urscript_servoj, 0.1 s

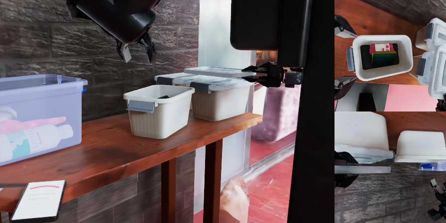R joints 66 -25 -10 -113 82 -19 -46, 174 -255 171, 90 44 1, -1 0 100, 14. L joints 0 46 -29 -149 -36 73 -87, 281 156 234, 9 -44 -89, -98 -19 0, 77. Camera -431 809 317, 66 -71 -23, -73 -68 1
servoj([1.1482, -0.4298, -0.1775, -1.9665, 1.4364, -0.3231, -0.8036]) # right
rq_move(221) # right
servoj([0.0032, 0.8110, -0.5026, -2.6071, -0.6211, 1.2678, -1.5192]) # left
rq_move(70) # left

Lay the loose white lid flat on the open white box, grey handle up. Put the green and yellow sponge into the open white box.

servoj([1.1292, -0.4172, -0.1299, -2.0002, 1.4819, -0.3183, -0.7659]) # right
rq_move(255) # right
rq_move(69) # left
